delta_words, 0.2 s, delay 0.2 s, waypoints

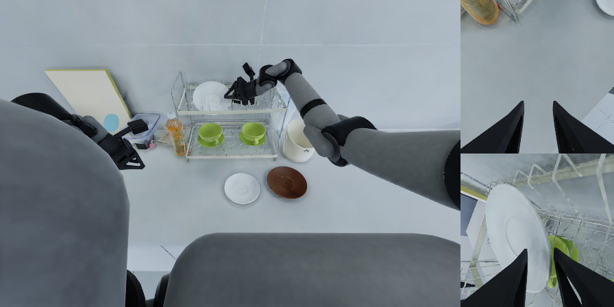R -6 317 622, -77 50 40, 63 67 38, 30. L -293 393 338, 32 93 20, 67 -7 -74, 34. Base. Camera 563, 0 72 70, 100 0 0

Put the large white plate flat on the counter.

R right 0 tipaway 0 open 1 L right 1 tipaway 0 open 1 B500500500
